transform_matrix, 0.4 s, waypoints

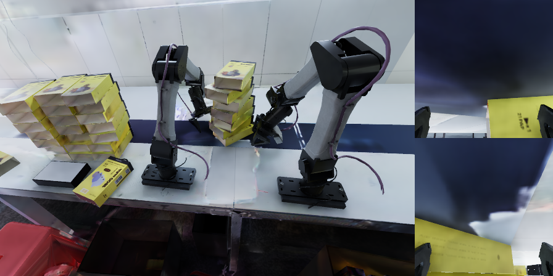R 246 -69 39, 4 54 -84, -100 4 -2, 90. L 309 152 31, -35 -36 -86, 66 -75 5, 90. Camera -393 -17 572, 74 19 -65, 18 -98 -8
right matrix: -0.029 -0.999 0.037 0.246 -0.839 0.044 0.542 -0.069 -0.543 -0.015 -0.840 0.039; gripper: 0.090
left matrix: 0.661 0.664 -0.350 0.309 0.557 -0.746 -0.364 0.152 -0.503 0.045 -0.863 0.031; gripper: 0.090

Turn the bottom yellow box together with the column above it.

right matrix: -0.045 -0.999 0.031 0.240 -0.856 0.054 0.513 -0.072 -0.514 -0.003 -0.858 0.029
left matrix: 0.657 0.649 -0.383 0.301 0.553 -0.760 -0.341 0.154 -0.513 0.012 -0.859 0.029
